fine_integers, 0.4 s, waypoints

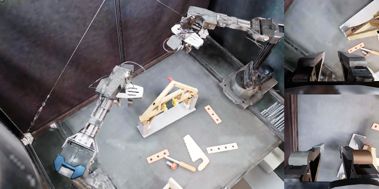R 248 -226 278, 0 0 -100, -99 -15 0, 26. L 172 170 278, 0 0 -100, -69 -73 0, 27. Camera -285 417 1215, 41 -31 -86, -59 -80 0
24796,-22610,27765,-23796,20475,-69,2629,17176,17029,27778,29159,-11630,60,2743

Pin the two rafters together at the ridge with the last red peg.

done
